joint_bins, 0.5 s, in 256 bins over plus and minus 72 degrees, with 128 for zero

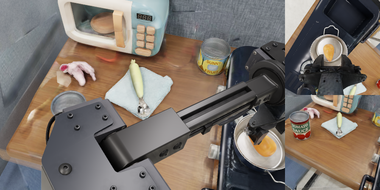R joints -37 16 -6 0 82 -82, 283 -217 143, -1 2 -100, -71 71 2, 40. Camera -5 -120 576, 53 20 -82, 35 -94 0

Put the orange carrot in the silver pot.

152 115 141 129 128 151 201
